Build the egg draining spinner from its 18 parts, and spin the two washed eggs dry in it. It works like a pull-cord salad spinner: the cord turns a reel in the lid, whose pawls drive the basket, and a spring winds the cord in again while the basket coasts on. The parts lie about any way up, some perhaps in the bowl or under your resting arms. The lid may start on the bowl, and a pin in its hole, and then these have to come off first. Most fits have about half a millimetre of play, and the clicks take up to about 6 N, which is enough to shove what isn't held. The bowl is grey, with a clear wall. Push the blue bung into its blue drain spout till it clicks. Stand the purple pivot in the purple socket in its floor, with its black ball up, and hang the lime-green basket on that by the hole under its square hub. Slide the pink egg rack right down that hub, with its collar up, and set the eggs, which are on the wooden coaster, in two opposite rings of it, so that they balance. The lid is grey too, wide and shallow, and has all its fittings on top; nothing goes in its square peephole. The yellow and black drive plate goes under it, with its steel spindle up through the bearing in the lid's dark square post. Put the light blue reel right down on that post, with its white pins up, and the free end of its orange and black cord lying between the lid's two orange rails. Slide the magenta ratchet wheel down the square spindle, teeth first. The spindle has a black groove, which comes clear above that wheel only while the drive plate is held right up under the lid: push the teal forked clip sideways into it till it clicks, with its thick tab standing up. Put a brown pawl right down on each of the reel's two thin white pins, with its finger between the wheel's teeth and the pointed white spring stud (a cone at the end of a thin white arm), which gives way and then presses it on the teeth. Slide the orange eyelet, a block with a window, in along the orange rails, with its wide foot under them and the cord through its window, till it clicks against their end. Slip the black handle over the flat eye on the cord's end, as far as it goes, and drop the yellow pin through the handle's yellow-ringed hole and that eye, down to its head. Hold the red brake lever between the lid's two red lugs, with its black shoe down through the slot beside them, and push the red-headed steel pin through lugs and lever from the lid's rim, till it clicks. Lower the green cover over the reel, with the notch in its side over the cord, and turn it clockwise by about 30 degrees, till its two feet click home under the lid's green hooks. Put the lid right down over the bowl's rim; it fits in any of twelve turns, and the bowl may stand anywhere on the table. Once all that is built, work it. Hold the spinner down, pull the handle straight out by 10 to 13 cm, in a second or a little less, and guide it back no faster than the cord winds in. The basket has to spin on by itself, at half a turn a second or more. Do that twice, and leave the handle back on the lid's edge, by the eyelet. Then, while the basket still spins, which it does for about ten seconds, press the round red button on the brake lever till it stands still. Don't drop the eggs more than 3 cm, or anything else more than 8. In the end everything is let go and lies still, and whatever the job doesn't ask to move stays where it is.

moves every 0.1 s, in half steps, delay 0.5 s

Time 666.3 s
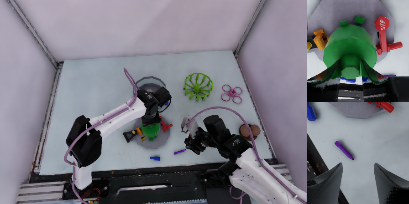C560 R533706316436571531543499590047 L491707339494596527598500522028

L504504498
L504504498
L502504498
L502504498
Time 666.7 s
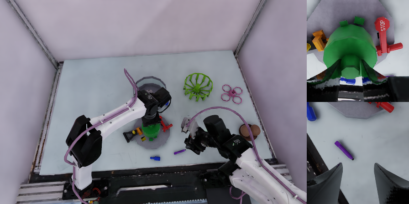C560 R533706316436571531543499590047 L491708339495596527598499522028

hold
hold
hold
hold
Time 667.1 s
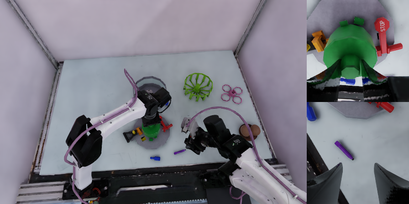C560 R533706316436571531543499590047 L491708339495596527598499522028

hold
L502504500
L502508500
L502510500
L502512500
L500500500
hold
L500498500
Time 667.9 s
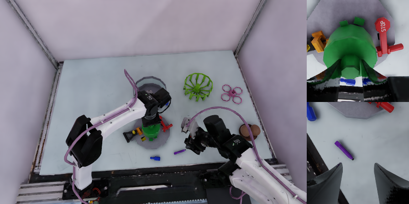C560 R533706316436571531543499590047 L491709339495596527598499522028

L500496500
hold
L500500500
L500502500
L500504500
L500506500
L500508500
L500510500
L500514500
L500516500
L500516500
L500516500
L500516500
L500514500
L500514500
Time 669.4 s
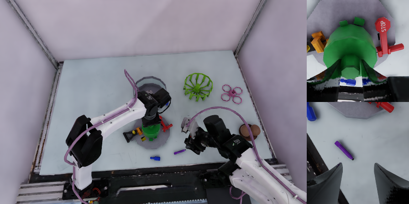C560 R533706316436571531543499590047 L491709339495596527598499521028

L500514500
L500514500
L500514500
L500514500
L500514500
L500514500
L500514500
L500514500
L500514500
L500514500
L500514500
L500514500
L500514500
L500514500
L500514500
L500514500
L500510500
L500504500
L500498500
L500492500
L500486500
L500480500
L500476500
L500472500
L498468502
L496466502
L494460502
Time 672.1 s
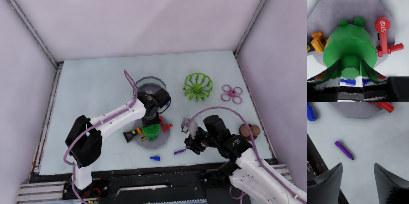C560 R533706316436571531543499590047 L491709339495596527598499521028

L494458500
L494456498496500502490
L494456496
L492458495
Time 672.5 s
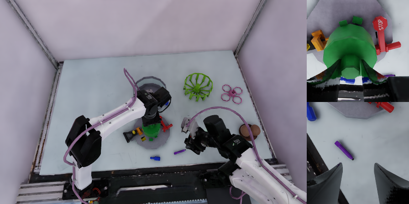C560 R533706316436571531543499590047 L492707339496596528598498521028

L491462493494502502490
L491478493494500502490
L491492493
L490500495
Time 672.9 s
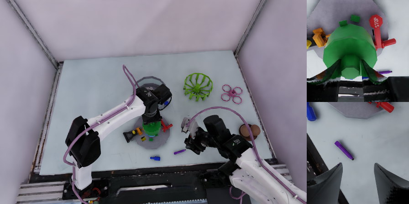C560 R533706316436571531543499590047 L492702340497596528598497521028

L492500497
L490500497
L490500497
L490500497
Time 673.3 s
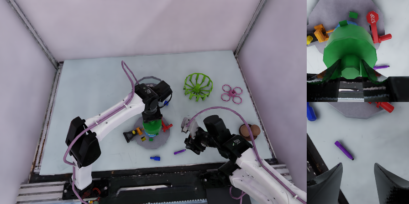C560 R533706316436571531543499590047 L493698340498596527598496521028

L490500497
L492500497
L492500495
L496498496
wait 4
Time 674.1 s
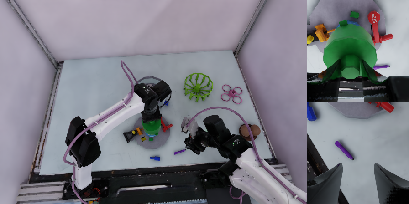C560 R533706316436571531543499590047 L492698340497597526598497521028

L502498502
L502498502
L502498504
L502498502
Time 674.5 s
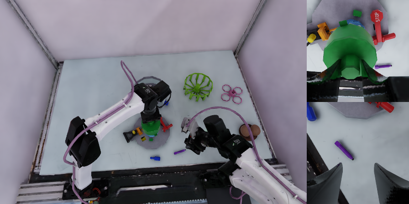C560 R533706316436571531543499590047 L491698339496597525598498521028

L504498502
L504498502
L502498502
L502498504
L502498502
L502498502
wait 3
L502504502
L502510502
L504516500502502500490
L502520496
L498520494
L494524496
L494522496
L494524496
L494524496
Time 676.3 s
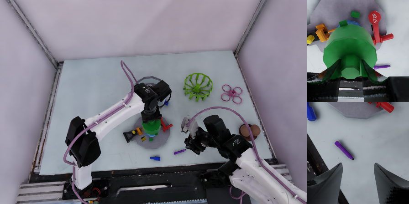C560 R533706316436571531543499590047 L492698340498597526598497521028

L494522496
L496522498
L494524496
L494524496
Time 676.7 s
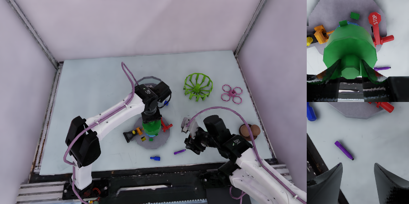C560 R533706316436571531543499590047 L492700340498597526598497521028

L494522496
L494516496
L494510496
L494512496
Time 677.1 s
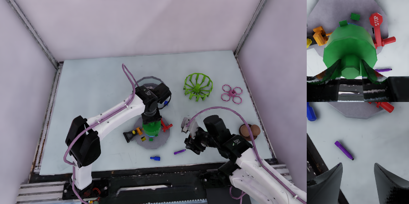C560 R533706316436571531543499590047 L492702340498597526598497521028

L493512493
L492510495
L496504498
hold
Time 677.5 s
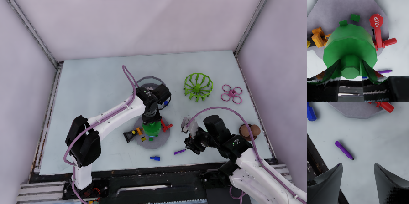C560 R533706316436571531543499590047 L492704340498597526598497521028

hold
hold
L500500502
L500502502
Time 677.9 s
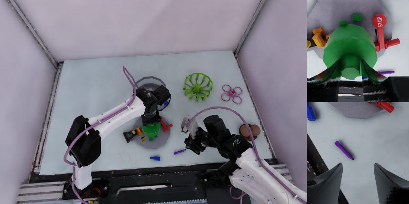C560 R533706316436571531543499590047 L492705339497597525598498521028

L498504504
L496506504
L494508504
L494508504
L496506504
L496506504
L496508504
L496508504
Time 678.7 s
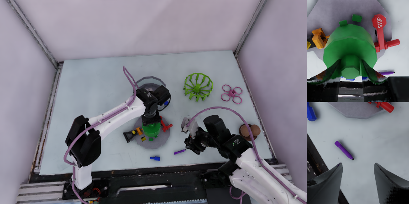C560 R533706316436571531543499590047 L492706339497597525598498521028

L496510504
L496508504
L496508504
L496506504
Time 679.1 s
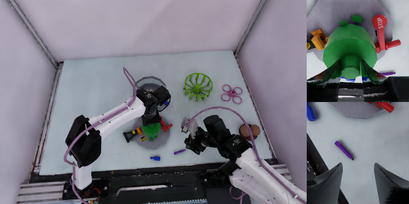C560 R533706316436571531543499590047 L492707339497597526598498520028

L496504504
L496504502
L494504502
L496504502
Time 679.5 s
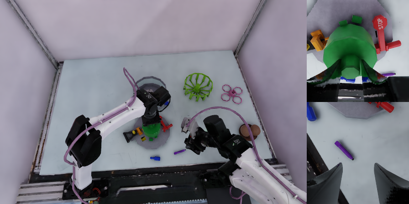C560 R533706316436571531543499590047 L492707339497597526598498520028

L496504502
hold
L498508500
L500512500
L500514500
L500512502
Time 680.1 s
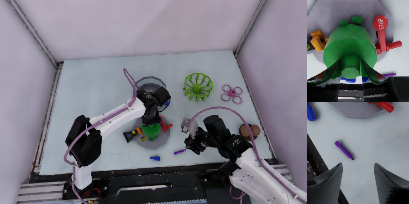C560 R533706316436571531543499590047 L492708339497597526598498520028

L502512502
L502514500
L502516500
L500500500
hold
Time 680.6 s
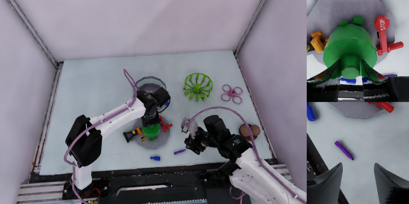C560 R533706316436571531543499590047 L491709339497597526598498520028

L500498500
L500496500
L500494498
L500492498
L500492498
L500496498
L500498498
L500500498
L502502498
L500506498
L502508498
L502510498
L502512498
L500512498
L502512498
L502512498
L502512498
L502512498
L500512498
L502512498
L502512498
L502512498
L502512498
L502512498
L502512498
L502512498
L502512498
L502512500
L502512500
L502512498
L502512498
L500506498
L502500498
L502496498
L502490498
L502484498
L500478498
L500474498
L500470498
L502466498
L502462498
L500458496
L500458496
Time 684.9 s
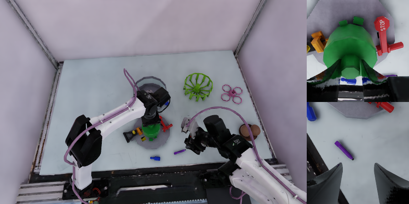C560 R533706316436571531543499590047 L491708339496596526598498520028

L498456494
L498456494
L496456494
L496458494496498502490
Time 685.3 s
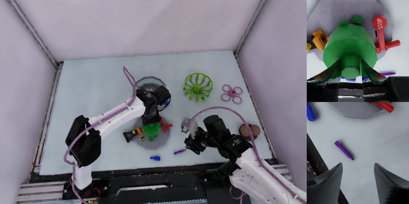C560 R533706316436571531543499590047 L492705340497596526598498520028

L497474492
L497490492
L495504490
L495504492
